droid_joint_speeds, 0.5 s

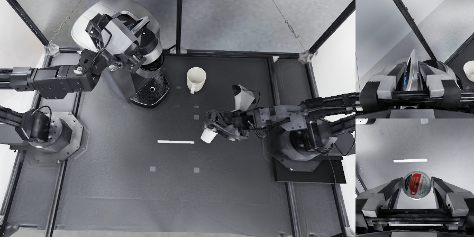R joints 2 -16 43 -16 35 116, 17 -121 144, 11 47 -87, -18 -85 -49, 49. L joints 4 -18 21 -104 -62 125, 211 118 398, 89 -39 -24, -46 -73 -50, 20. Camera -216 -1 866, 35 0 -94, 3 -100 2

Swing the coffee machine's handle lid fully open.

[0.14, -0.04, -0.06, -0.77, 0.13, 0.19, 0.35, 0.35, -0.26, 0.12, -0.26, 0.37, -0.27, 0.67]
